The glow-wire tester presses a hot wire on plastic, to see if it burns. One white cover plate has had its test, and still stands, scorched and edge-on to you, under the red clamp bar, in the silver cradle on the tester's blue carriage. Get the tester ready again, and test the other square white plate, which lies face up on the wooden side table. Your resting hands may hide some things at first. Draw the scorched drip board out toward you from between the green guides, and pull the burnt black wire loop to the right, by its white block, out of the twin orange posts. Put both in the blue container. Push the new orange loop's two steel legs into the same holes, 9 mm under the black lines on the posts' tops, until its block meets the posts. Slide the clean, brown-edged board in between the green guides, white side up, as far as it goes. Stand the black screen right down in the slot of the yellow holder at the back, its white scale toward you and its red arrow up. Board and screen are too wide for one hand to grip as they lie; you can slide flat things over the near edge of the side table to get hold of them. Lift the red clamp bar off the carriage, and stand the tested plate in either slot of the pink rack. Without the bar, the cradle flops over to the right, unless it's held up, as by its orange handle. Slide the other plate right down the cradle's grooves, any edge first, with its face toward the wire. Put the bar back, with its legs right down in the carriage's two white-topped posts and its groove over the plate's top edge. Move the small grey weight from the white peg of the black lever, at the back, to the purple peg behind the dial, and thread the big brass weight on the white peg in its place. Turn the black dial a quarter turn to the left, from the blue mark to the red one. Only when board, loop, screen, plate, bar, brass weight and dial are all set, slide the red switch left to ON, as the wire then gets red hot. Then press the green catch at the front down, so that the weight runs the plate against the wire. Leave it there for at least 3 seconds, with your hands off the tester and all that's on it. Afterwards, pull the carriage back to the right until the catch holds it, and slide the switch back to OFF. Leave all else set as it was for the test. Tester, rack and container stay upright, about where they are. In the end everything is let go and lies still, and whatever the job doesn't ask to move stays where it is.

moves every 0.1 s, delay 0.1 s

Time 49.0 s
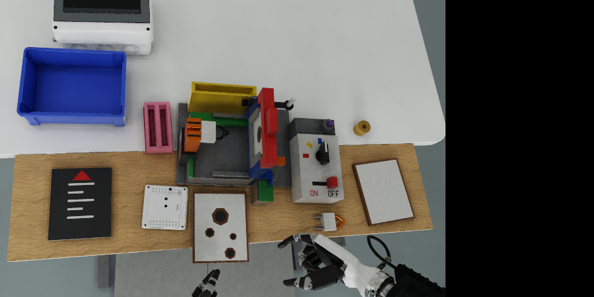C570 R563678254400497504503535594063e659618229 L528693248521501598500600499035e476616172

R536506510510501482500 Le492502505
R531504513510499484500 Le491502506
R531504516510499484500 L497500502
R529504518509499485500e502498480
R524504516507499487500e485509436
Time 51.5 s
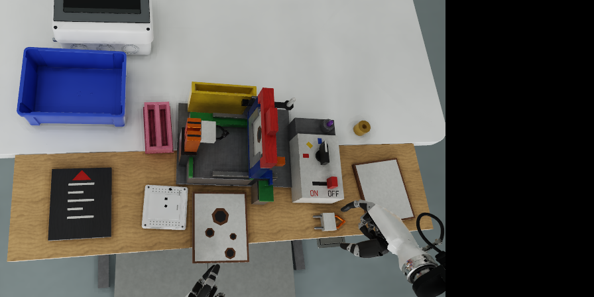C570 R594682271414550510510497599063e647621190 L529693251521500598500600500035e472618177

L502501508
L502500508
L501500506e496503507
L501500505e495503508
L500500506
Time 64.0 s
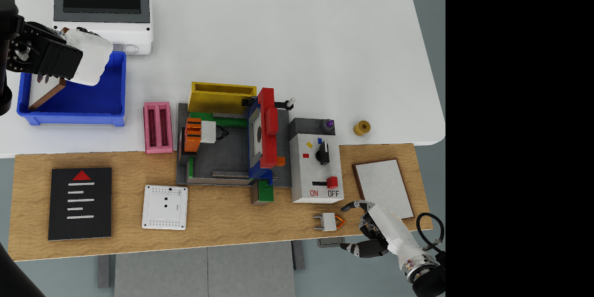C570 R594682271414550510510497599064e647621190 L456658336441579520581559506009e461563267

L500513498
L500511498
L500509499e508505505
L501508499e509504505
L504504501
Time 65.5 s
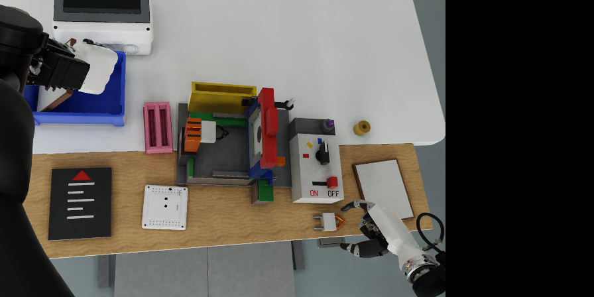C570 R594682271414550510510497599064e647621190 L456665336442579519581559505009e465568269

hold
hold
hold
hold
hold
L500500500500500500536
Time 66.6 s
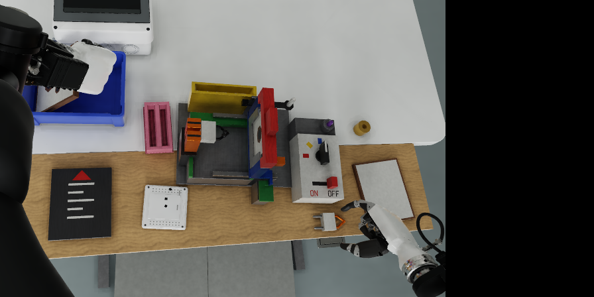C570 R594682271414550510510497599064e647621190 L456665336441579519581559505035e465569269

hold
L504506499499495494500
L508512498499490488500
L506516496499488486500
L505517495499487486500
L504517495499487487500
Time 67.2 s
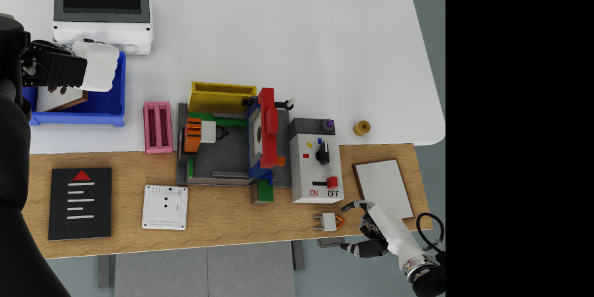C570 R594682271414550510510497599064e647621190 L460669336454588512588544517036e463574268

L505517495498488487500
L505517495498488486500e490525490
L506518494499487486500e491525489
L500520491498487488500
L504516493498489489500
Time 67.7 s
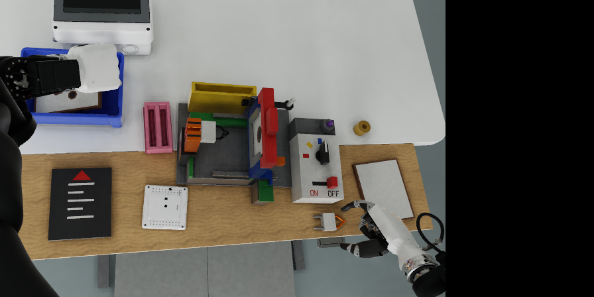C570 R594682271414550510510497599064e647621190 L464676335477597503591520537036e460584265

L507510496499494493500
L508505497499497497500
L508498499
L508494500
L503484501e488485496
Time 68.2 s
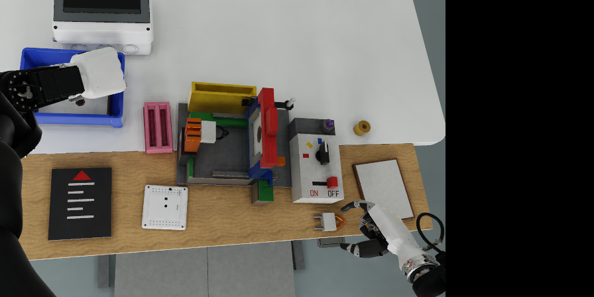C570 R594682271414550510510497599064e647621190 L468678334486599500588513545036e459586263

L501475501e483479493
L495468500
L496463501
L497475503
L497491502
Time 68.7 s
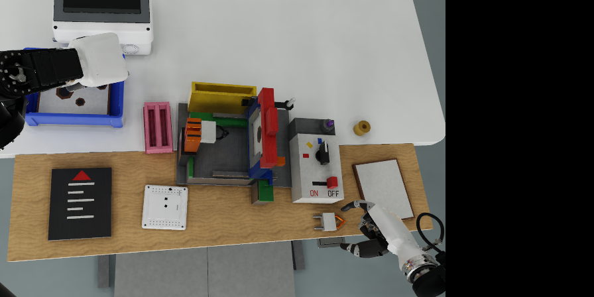C570 R594682271414550510510497599064e647621190 L469666334486599500588512545036e453576261

L498500499
hold
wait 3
L510495496498493496516
L521490492496487491516
L526485491495485490508
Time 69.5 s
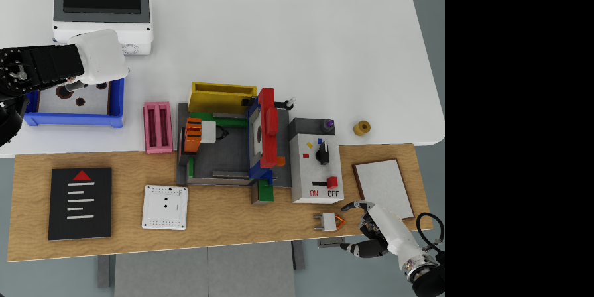C570 R594682271414550510510497599064e647621190 L472664333490599497586510551045e451573260

L524485490495485491500
L526484490495485491500
L526484489495484491500
L527483489496484491500
L527484489495485491500
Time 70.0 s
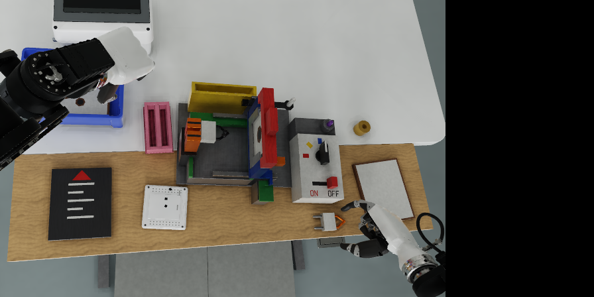C570 R594682271414550510510497599064e647621190 L485657327509599487568504573048e448567257

L526484488495485491500
L526484488495484492500
L527484486495484492500
L527484486495485492500
L527484485494485492500
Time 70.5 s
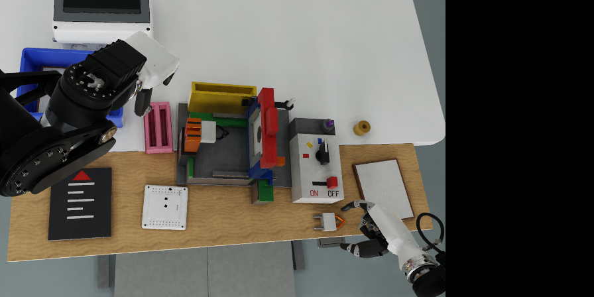C570 R594682271414550510510497599064e647621190 L499649320529594483544503590048e447564255

L527483486495484492500e500502500
L527483486495485492500e502502502
L526488483493485492500
L524489487495487493500
L522492489496490494500
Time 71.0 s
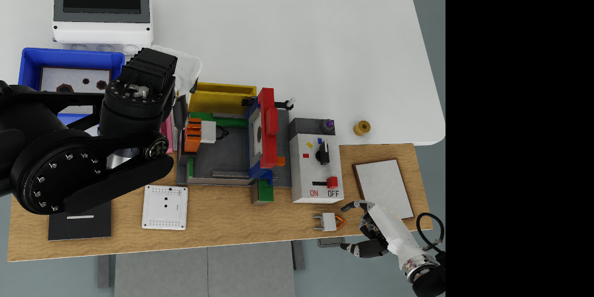C570 R594682271414550510510497599064e647621190 L510641314546588485518508598048e447563256

L516501491497493496500
L512507495499495497500e516487512
L508510499
L506509501
L502511500
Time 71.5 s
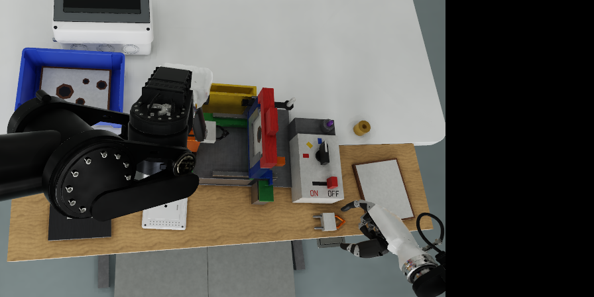C570 R594682271414550510510497599064e647621190 L517643310554583487506511599048e453560261

L501510499e511493507
L501509500e513489507
L505500504
L502503502
L500505501
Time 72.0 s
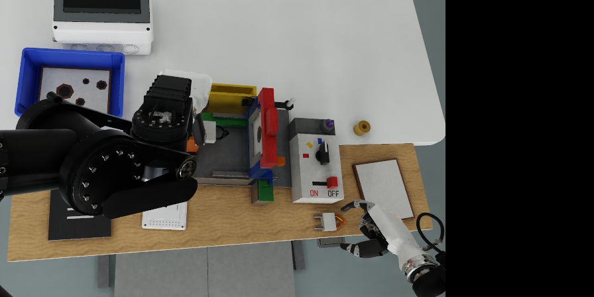C570 R594682271414550510510497599064e647621190 L517647310554583487506511599048e457559263

L500506500e512492506
L501505500e514489507
L505497504
L503498502
hold
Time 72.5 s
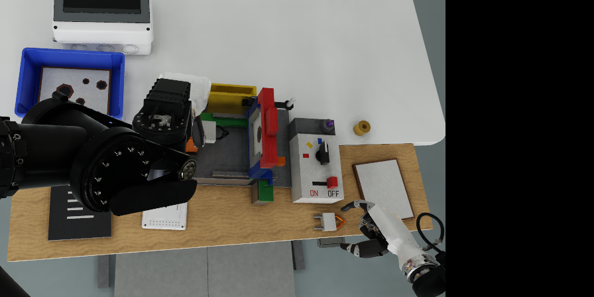C570 R594682271414550510510497599064e647621190 L517650310554583487506511599048e460557265

hold
L503506500
L505511499
L504511497
L503510497e514497507
L502509498e515495507
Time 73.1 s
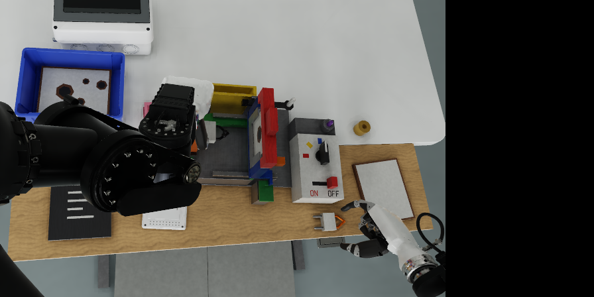C570 R594682271414550510510497599064e647621190 L519652310554583487506511599049e461559266

L507504501
L503504500
L501505499
L501506499e509498504
L502506498e511498504
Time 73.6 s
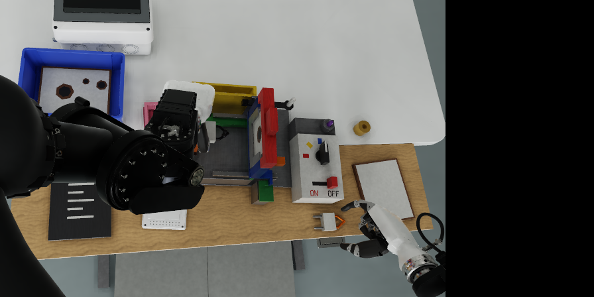C570 R594682271414550510510497599064e647621190 L520656309554583487506511599049e466558269

L505504500
L502504500
L500503499
hold
hold
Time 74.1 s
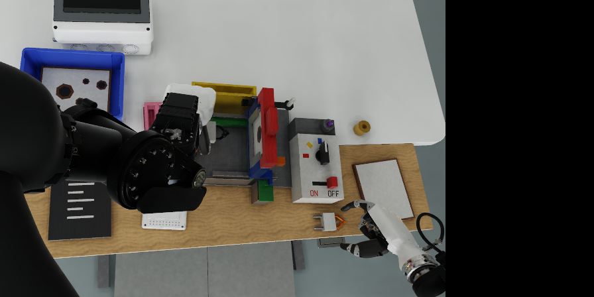C570 R594682271414550510510497599064e647621190 L521657309554583487506511599049e469558270

hold
L500501499499501501460
L500501500499501501460
L500500500500500500468
L500500500500500500468
L500500500500500500468
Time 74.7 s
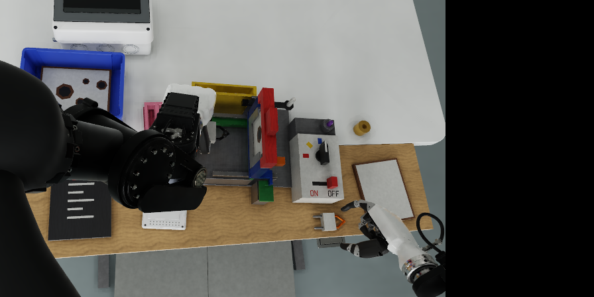C570 R594682271414550510510497599064e647621190 L521658309553584487506512599036e469558270

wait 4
L501499499
L502499499
L504499499
L505499498
L507499498
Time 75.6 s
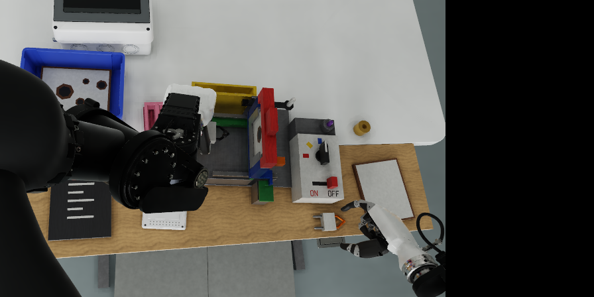C570 R594682271414550510510497599064e647621190 L521658309553584487506512599036e469558270

L508499498e510495503
L506500498e509495502
L504499498
L502500498
L502500498
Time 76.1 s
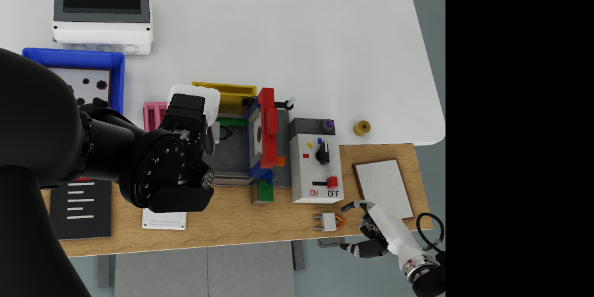C570 R594682271414550510510497599064e647621190 L522657309553584487506511599036e472557271

L502500498
L502500499
L502500499
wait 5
L503501499
L505501499
L506501500
L505501500
L505501500
L503500502e510497502
